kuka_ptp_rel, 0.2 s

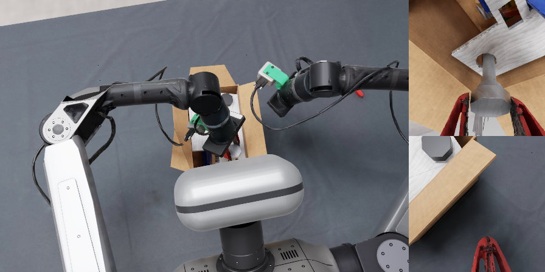R joints 41 127 -52 -17 -71 40, 436 -205 224, 31 25 -92, 62 -78 -1, 0. L joints -45 173 -76 -13 73 -143, 328 -67 244, -23 -24 -94, 72 -69 0, 33. Camera -26 80 1287, 36 -8 -93, -22 -98 0

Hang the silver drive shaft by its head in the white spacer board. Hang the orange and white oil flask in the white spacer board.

L: PTP_REL {A1 2.58, A2 0.01, A3 -0.27, A4 2.56, A5 0.40, A6 0.17}
L: GRIP(0.0)
